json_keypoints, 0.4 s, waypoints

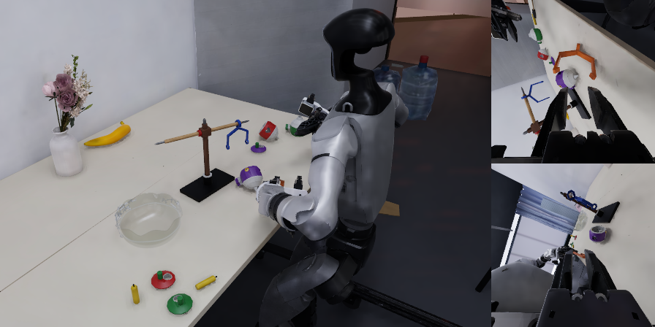R 209 -151 136, 38 92 -8, 36 -22 -91, 17. L 170 90 68, 46 -72 -52, -16 51 -84, 30. Camera -264 889 718, 46 -72 -52, -84 -54 0
{"right": {"points": [162.5, -261.2, 144.7, 202.0, -146.6, 152.5, 215.2, -154.9, 118.8]}, "left": {"points": [115.1, 176.2, 130.6, 166.2, 102.5, 47.1, 174.0, 77.2, 89.0]}}

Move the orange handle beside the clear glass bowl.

{"right": {"points": [162.3, -261.1, 144.6, 201.9, -146.6, 152.3, 215.0, -154.7, 119.0]}, "left": {"points": [104.8, 169.8, 129.8, 159.0, 103.5, 42.2, 161.1, 72.3, 81.4]}}
